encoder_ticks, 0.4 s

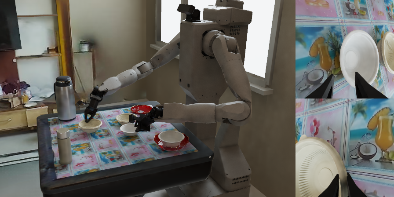R joints -42 -32 52 67 -94 -38 -17, 762 -135 57, 50 44 -75, 6 -88 -47, 10. L joints 12 51 -40 -108 97 36 -16, 506 128 80, 39 -64 -67, -21 -76 61, 30. Camera 999 1707 874, -32 -88 -34, -94 34 0
1574,1686,2645,2810,983,1611,1852,10,2184,2627,1594,822,3154,2456,1863,30

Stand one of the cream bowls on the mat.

1566,1696,2668,2788,988,1623,1871,6,2180,2628,1592,818,3145,2449,1865,31
